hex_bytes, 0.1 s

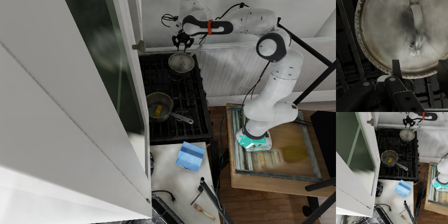R 90 873 1006, -5 100 3, 99 5 -14, 41. Camera 1129, 0 86 51, 100 0 0

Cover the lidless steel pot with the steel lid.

8038048028008008008B1
